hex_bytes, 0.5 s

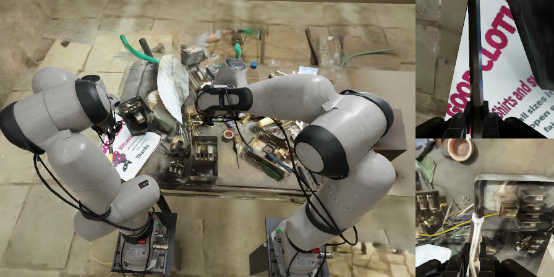R -22 928 626, -30 95 -1, 1 -1 -100, 17. L -473 1047 633, -9 99 -10, 98 11 15, 17. Camera 1115, -1 86 51, 100 1 0

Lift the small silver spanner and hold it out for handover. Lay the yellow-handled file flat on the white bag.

7B780E81D8107FF831FFF8318228E18017FD7FAFFF
